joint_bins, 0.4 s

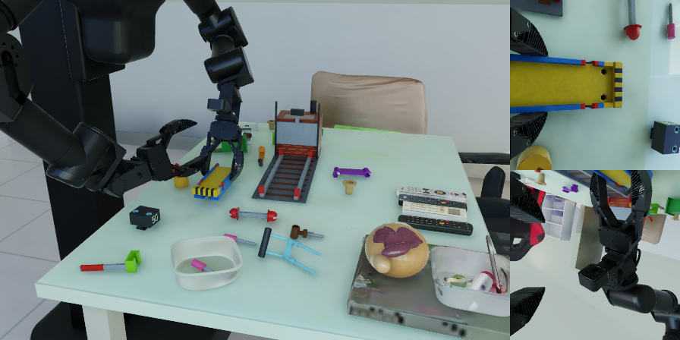R joints 8 -57 64 -98 79 13 -58, 203 -84 191, 49 85 17, -27 -4 96, 80. L joints -19 51 -72 -122 8 45 -25, 200 51 39, 0 -50 -86, -100 -3 2, 68. Camera 648 -1114 556, -26 89 -37, 96 28 0

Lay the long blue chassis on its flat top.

128 128 128 128 128 128 128 194 128 127 127 132 127 125 128 66
